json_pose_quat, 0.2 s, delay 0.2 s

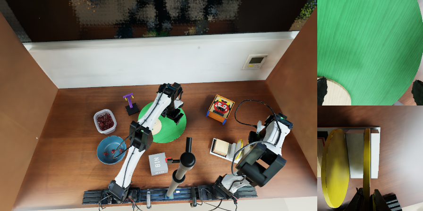R 194 -443 143, -3 1 -100, -42 -91 0, 5. L 377 -30 141, -8 -11 -99, -60 -79 13, 91. Camera -106 41 1012, 55 0 -83, -3 -100 -2
{"right": {"position": [0.194, -0.443, 0.143], "rotation": [0.002, -0.977, 0.214, 0.015], "gripper": 0.005}, "left": {"position": [0.377, -0.030, 0.141], "rotation": [0.064, 0.945, -0.321, -0.019], "gripper": 0.091}}

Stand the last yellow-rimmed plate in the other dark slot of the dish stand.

{"right": {"position": [0.189, -0.439, 0.137], "rotation": [0.001, -0.976, 0.217, 0.019], "gripper": 0.000}, "left": {"gripper": 0.090}}
